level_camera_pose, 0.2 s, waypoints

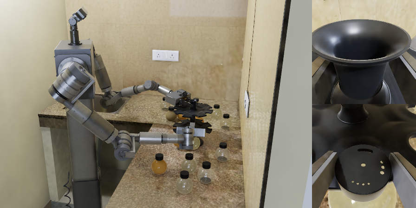R 214 818 1755, 20 45 87, 98 -2 -21, 41. L 220 684 1867, 73 16 -66, -67 0 -74, 38. Camera 933, 0 34 94, 100 0 0
R553704689520545587598498479041 L555671717573516434433500426038

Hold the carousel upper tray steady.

R551705689524545586597498474037 L555671717573516434433500426034
